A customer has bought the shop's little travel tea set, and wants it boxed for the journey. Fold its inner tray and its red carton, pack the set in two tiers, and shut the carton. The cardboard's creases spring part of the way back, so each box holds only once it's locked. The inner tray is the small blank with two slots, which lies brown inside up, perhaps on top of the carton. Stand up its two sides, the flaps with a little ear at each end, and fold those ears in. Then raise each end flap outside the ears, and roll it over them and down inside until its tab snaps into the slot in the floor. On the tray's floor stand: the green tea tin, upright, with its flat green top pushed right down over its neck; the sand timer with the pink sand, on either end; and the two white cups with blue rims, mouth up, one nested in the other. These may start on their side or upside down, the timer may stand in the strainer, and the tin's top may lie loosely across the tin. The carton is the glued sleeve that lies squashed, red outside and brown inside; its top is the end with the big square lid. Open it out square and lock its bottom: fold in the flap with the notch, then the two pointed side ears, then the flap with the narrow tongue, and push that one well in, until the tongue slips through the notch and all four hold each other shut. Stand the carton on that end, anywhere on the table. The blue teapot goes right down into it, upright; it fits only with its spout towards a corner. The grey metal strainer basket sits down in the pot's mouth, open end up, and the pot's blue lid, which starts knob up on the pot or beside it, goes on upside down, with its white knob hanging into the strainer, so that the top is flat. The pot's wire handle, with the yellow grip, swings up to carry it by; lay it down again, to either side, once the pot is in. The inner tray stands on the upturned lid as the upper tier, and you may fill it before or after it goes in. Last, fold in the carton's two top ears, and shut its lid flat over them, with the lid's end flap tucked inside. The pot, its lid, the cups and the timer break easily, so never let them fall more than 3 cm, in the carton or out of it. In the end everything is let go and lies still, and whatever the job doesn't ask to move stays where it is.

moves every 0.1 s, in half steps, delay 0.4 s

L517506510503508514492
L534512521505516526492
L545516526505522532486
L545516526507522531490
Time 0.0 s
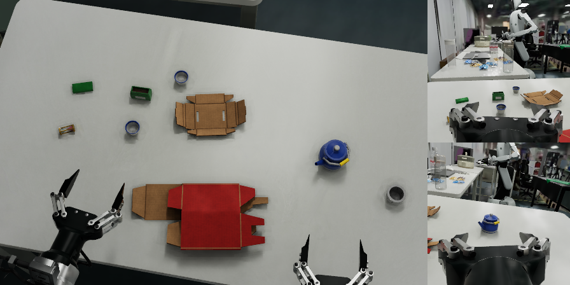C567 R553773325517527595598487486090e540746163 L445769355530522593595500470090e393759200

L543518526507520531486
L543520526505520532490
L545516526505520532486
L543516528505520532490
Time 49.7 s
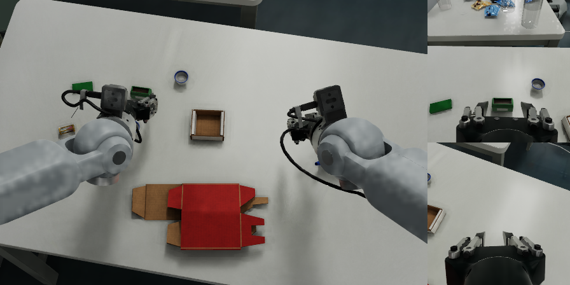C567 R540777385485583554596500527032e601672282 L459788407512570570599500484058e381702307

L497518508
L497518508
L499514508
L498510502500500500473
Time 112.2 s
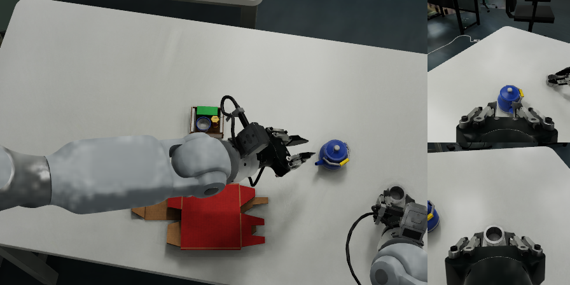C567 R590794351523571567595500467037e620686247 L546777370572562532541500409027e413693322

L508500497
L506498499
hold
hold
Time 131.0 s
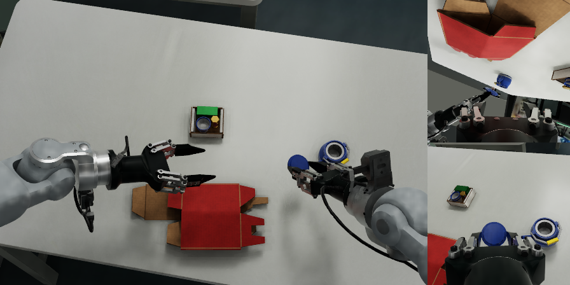C567 R540778360459573554591527532045e619688251 L497771359592533520469534589069e369695298

R518502500497498488490 L503500490488492497500
R516502500497500490490e495478515 L501500492490494497509
R520506500497500488490e493474515 L499502494490492499509
R520504500497498488490 L499502492492492499507
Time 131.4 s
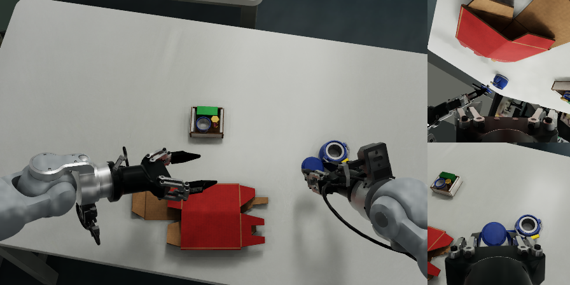C567 R546780360469581551593514533045e618686253 L496771357590535526460545580080e366695295

R518504498497498490490 L501500492492492499500
R518504500497500490490 L501502494492492499500
R516504500497500490490e493474515 L501500494492494499500
R514502501499498490490e492468517 L501502494492494499500
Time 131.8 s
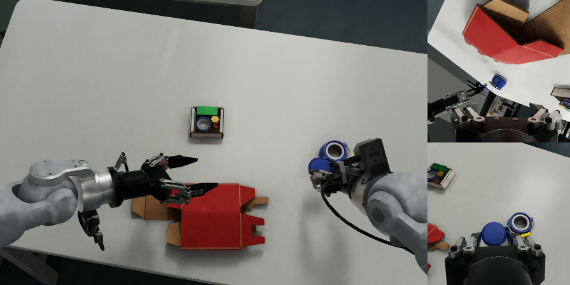C567 R550780359475584548594508534045e617683256 L496772355589536528456551574088e365696294

R512500501499498494490 L500500498494496499500e495510492
R506500499 Le495510494
hold
hold
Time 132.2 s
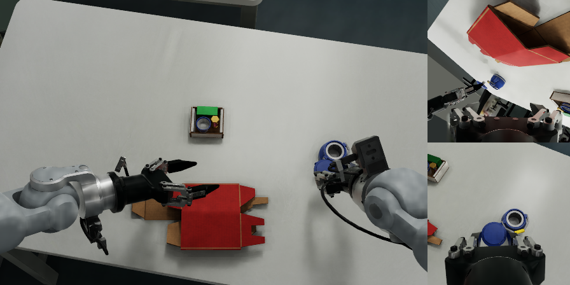C567 R553781359481586546594502535045e616680257 L496772355587537531452555569089e364696293

hold
hold
R513500527 L499504492488490499500
R523502552500498500490 L499506486478480498500
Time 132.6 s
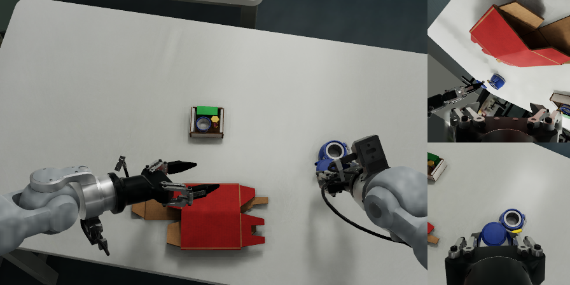C567 R554781359482587546594501535045e616678259 L496772354587537531452556567089e363697292

R522500542 L502502484484486498500
R522500536502498498490e485476528 L505500485486488497500
R516502539e481470532 L499500492482484498500
R524498544 L501500488482486498500
R519500526 L501498492490492497500
R509506511 L501500488484486498500
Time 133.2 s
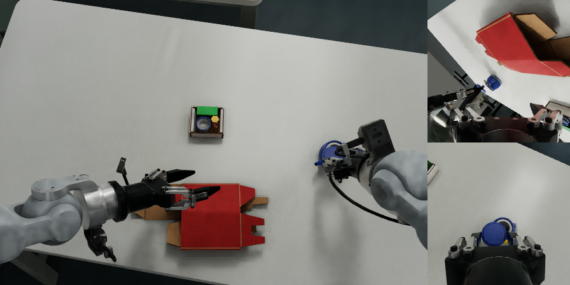C567 R557782366481587546593501537045e614677263 L496773353584541536446563555089e362697291

R500512502e486476517 L497504486476476498500
R498518498e484472522 L502500482478480496500
R502518498 L505498485482486496500
R504518500 L501500492486488497500
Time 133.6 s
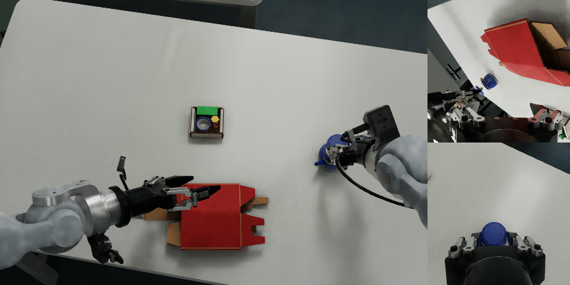C567 R560781372481587547593500537045e611674267 L495774351581544539442569542089e361698289

R500516500 L501498492488488499500
R500512498e487484513 L501500492492492499500
R498512498e485480515 L501500490486488497500
R502512500 L497504488478480496500
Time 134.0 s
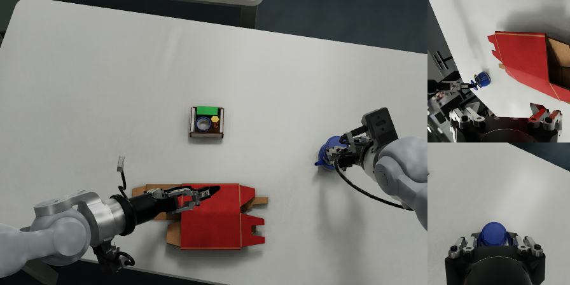C567 R560784372481587546593500537045e609670270 L495775349576549543438575523089e361698288

R502510500 L501498488484484498500
R500506500 L503498492494494499500
R498504498e495494507 L504498498e498510496
hold
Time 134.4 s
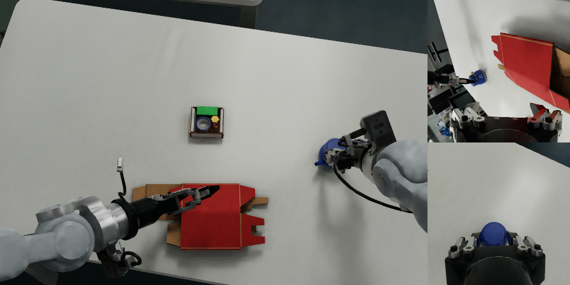C567 R560787372481587546593500537045e607669272 L494775348572553545437577510089e361699288

hold
hold
hold
hold
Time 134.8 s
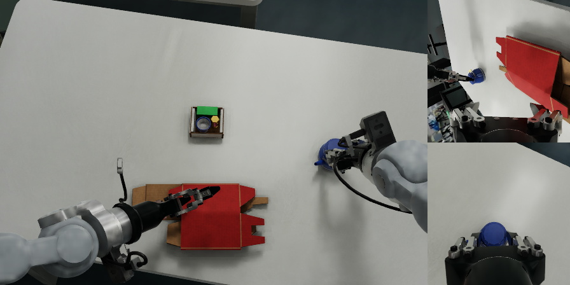C567 R560787373481587547593500537045e607668273 L495775347570554546438578503089e361700288

hold
R500500500498498500509 L497502494488490499500
R502500500 L497504488476480498500
R504500500500500500514 L502500482472476497500
L504500480472476497500
R502472500e494472497 L504500480472476497500
R498444500500500500494e495458486 L504500482472474497500
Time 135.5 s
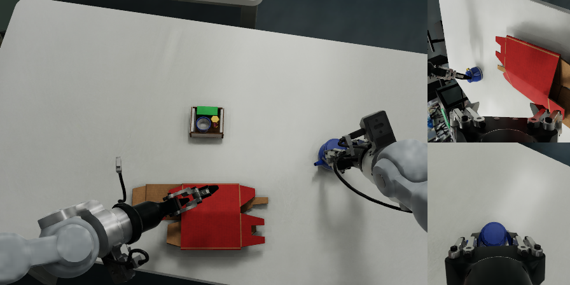C567 R560788373481587546593500538045e606668273 L494776347568557546438578495089e361700288

R484428502500492502488 L504502482472474497500
R469436491498484504490 L504502482472476497500
R451468491497476508490 L502502484474476497500e509524505
R433494494497470510493 L503500486476478496500e510528503
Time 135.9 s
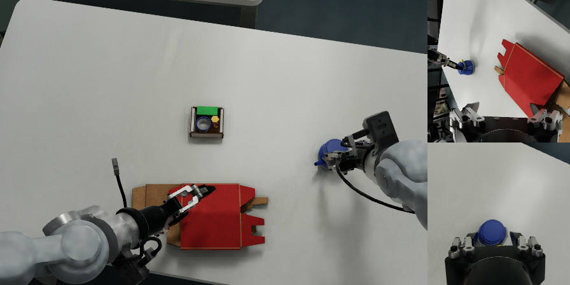C567 R561785372481587545593500537057e606666273 L493777343560566545443575467089e362702289

R452506499497478506495e475484531 L505500487483486496500
R450506501497478508492e469484535 L503500490484484498500
R442508500497472508493 L501504486476478498500
R458506500499480506495 L505498487484486498500
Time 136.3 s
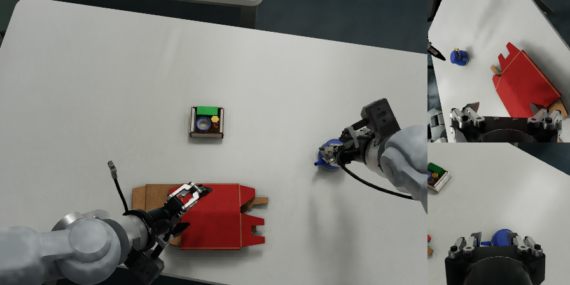C567 R553776370472587541587505549044e605660271 L492778340553574542452566443089e364705292

R454508500497480506493 L503498492484486498500
R438506500495472509494 L499504486478480496500
R448504501497476506495 L498500498486482499500
R452504503499478508492 L482506502484480506500e547352554
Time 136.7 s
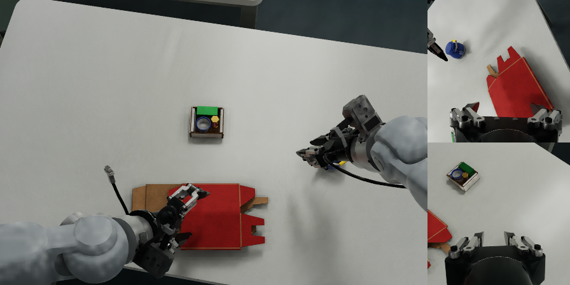C567 R541778369460586533577511563036e600659278 L492779338549579537461558428089e367706294

R438508500497472510493 L480508498480478506500
R450506501497478506495 L490504497486486503500
R450506505497478506493 L495502494484484500500
R440506500497472510494 L497506490478478498500e519466512
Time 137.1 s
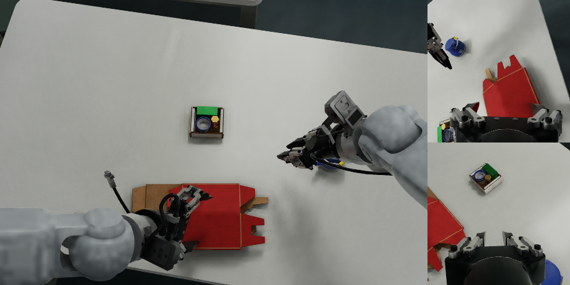C567 R531780368451584523564517575029e595661285 L494779335548582531473548417089e371691300

R448506501499478506495e477528530 L498502496484486500500e521464512
R452506503499480506492e475532529 L498502496484486500500
R438504500495472511493 L495504490478478500500
R448506501497478508495 L499502494484484500500e515478507
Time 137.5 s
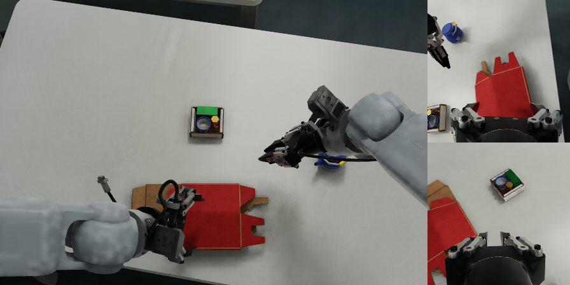C567 R520782366443582511549523584021e589664292 L492780333544586525484535408089e375680304

R454506506499480506495 L500500502496496500500
R454506502497478506500 L498502504
R448506501497478506500 Le518464504
R472502505500488504500e481526514 Le525452506
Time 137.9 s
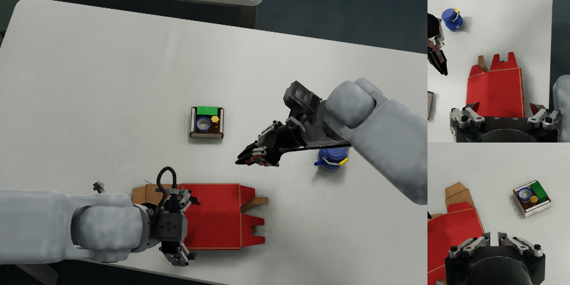C567 R507784365437578497530528591012e581671300 L492781330542589518497521402089e379675306

R480500506500490504493e489524509 L494500503
R476498502498490504493
R472500503498490504500 Le526454503
R476498502498490504500 Le535442505
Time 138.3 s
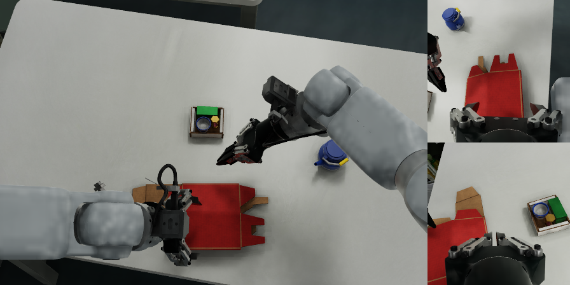C567 R499786364436575487517531594007e574676305 L492781330542589518497521402089e381671307

R484500504500492502500 L494500505
R486500503500494502500
R484498502498494502500 Le534452501
R484498502498492502500 Le542440502
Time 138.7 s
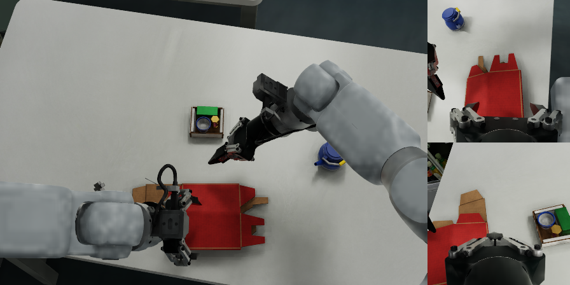C567 R495787364435573482510532594000e571680307 L492781330542589518497521402089e384666307

R486498503500494502500e492518503 L496498504
R494498505e502512500
R496494502 Le516478498
R500494502 Le516478498
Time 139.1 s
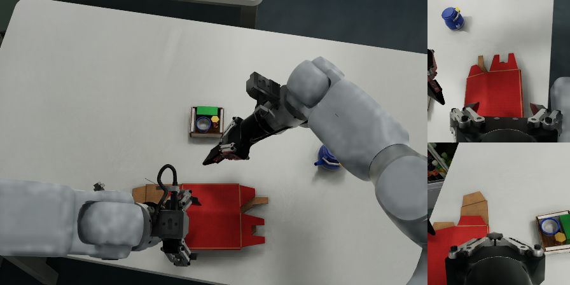C567 R492787364435572478505533594000e567683309 L492781330542589518497521402089e387661307

R500494502
R500494502
R500494502
R500496502
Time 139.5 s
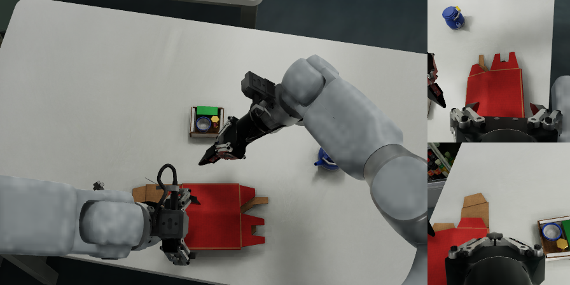C567 R490788364435572477503533594000e566685309 L491781331541589518497521402089e390657308

hold
hold
hold
R501520494500494500500 L502510502
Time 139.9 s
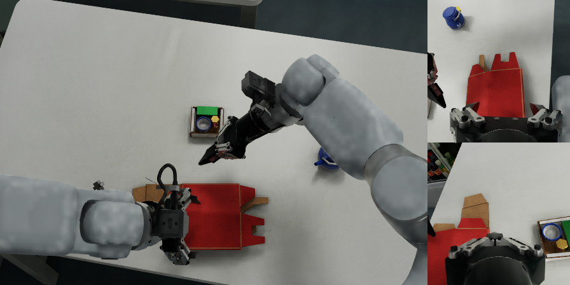C567 R490787364435572477503533594000e566685309 L491781331541589518497521402089e391656308

R501540488500488500500 L502520504500498498500
R498556482500486500500 L502528502
R498558480500488500500 L500528502e529498513
R501542488500490500500e486544501 L502528502e535492513
R501530492500490500500e486538501 L499526506500498502500
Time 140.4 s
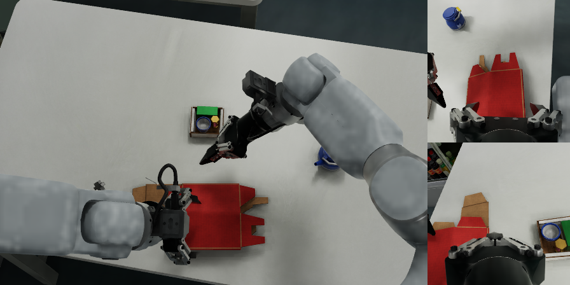C567 R491790364435572475499533595000e565687310 L492782331542589519498521402089e393656308

R495512494 L499526506
R497506488 L502528502
R497504488 L502528502
R499502492 L502528504500498500500
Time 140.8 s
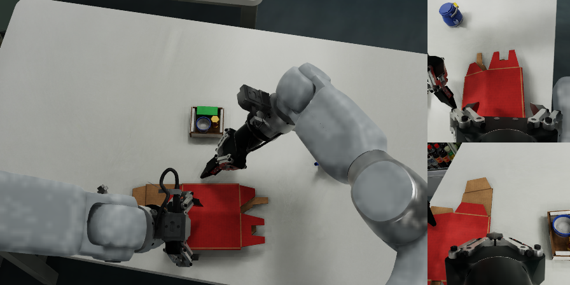C567 R491798361438572470492533594000e562694310 L492787331542589519499521402089e396657310

R500502496 L501518512
R500502496 L500508516e515496505
R500502496 L500490520494500501500e510482497
R500502498 L498480520488500501500
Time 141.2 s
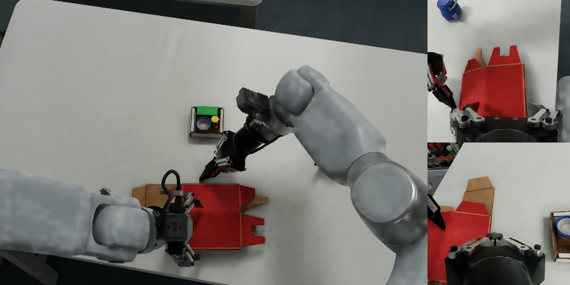C567 R490799360437572469491532594000e562695310 L493792332542589519500521402089e398659313

L499474528488500499500
Re506510497 L501474532488498499500
Re506512497 L502476536488498499500
L502478540490498499500
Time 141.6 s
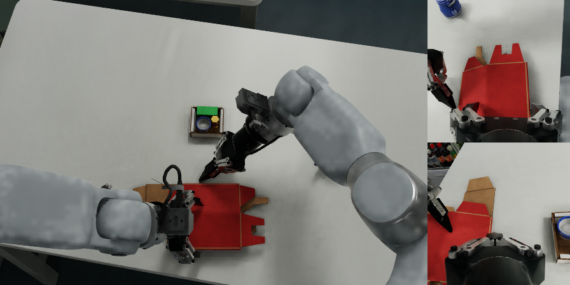C567 R490799359437572469491532594000e562695310 L493793334541590515500517401089e400659313

R500502496 L500484544490498501500
R500502496 L500492540490498501500
R499492488498492500500 L501492532494498499500
R500484482498486500500 L500494520496498498500
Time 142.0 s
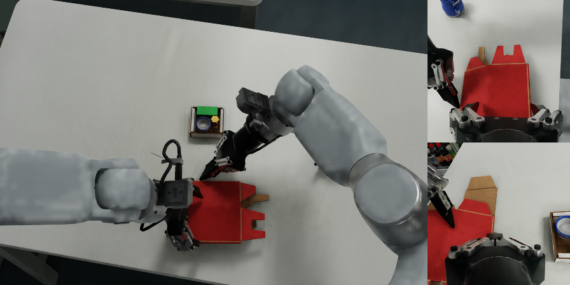C567 R491799360438572470491532594000e563696310 L492789337541591505500506400090e400656312

R497482488500488500500 L499496508496500500500
R499486494502490500500 L501498508494500501500
R501490492502490500500 L501498508490500501500
R500494496502494500500 L501500508494500501500
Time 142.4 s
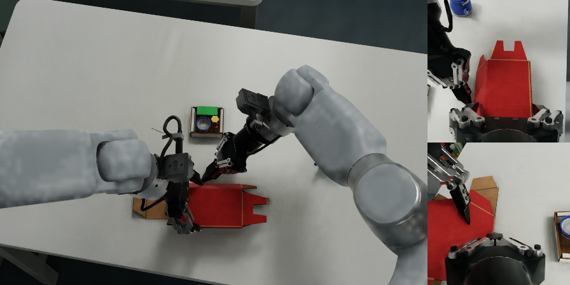C567 R491798358439571466488533593000e563696310 L493787342541591499500499400090e402656313

R499496494502492500500 L501502512492498499500
R499496488500490500500 L501504506484500500500
R499496494500492498500 L501504510490500499500
L499502514514498501495
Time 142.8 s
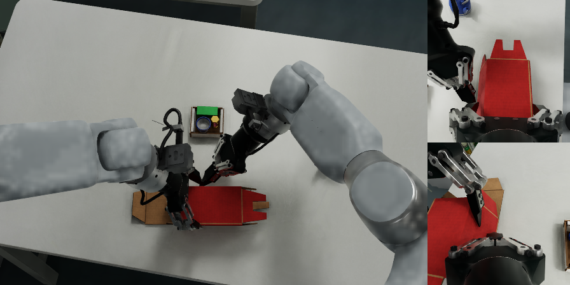C567 R491796355441571462481533592000e561695311 L492787343541591494500494400090e403657313

R500498504e508506497 L496502504532498501495
R500498504e510506497 L499500488520502500489
R496496504 L498502482504502500491
L498502496500500500487
